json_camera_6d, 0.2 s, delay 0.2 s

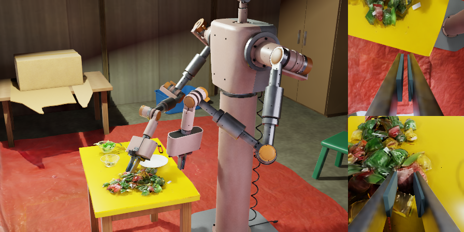R -198 246 1870, -41 86 -31, -75 -12 65, 21. L 27 197 1630, -11 86 50, 84 -19 51, 4. Camera 893, 0 -94 -34
{"right": {"position": [-0.198, 0.246, 1.870], "rotation": [-0.519, -0.498, -0.695, -0.752, -0.121, 0.648], "gripper": 0.021}, "left": {"position": [0.027, 0.197, 1.630], "rotation": [-0.532, -0.473, 0.702, 0.839, -0.186, 0.511], "gripper": 0.004}}

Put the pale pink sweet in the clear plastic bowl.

{"right": {"position": [-0.196, 0.238, 1.868], "rotation": [-0.519, -0.497, -0.695, -0.752, -0.121, 0.648], "gripper": 0.017}, "left": {"position": [0.027, 0.197, 1.630], "rotation": [-0.533, -0.472, 0.703, 0.839, -0.186, 0.511], "gripper": 0.003}}
